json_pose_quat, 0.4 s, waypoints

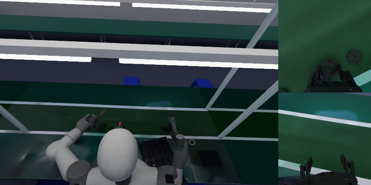R 468 -323 212, 80 20 -56, 28 -96 5, 70. L 545 295 49, 35 -15 -93, -41 -91 -1, 40. Camera -127 -54 1246, 70 -1 -71, 2 -100 3
{"right": {"position": [0.468, -0.323, 0.212], "rotation": [0.045, -0.873, -0.134, -0.466], "gripper": 0.070}, "left": {"position": [0.545, 0.295, 0.049], "rotation": [0.037, 0.960, -0.205, 0.188], "gripper": 0.040}}

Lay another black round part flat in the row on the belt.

{"left": {"position": [0.529, 0.276, 0.025], "rotation": [0.066, 0.934, -0.244, 0.253], "gripper": 0.034}}
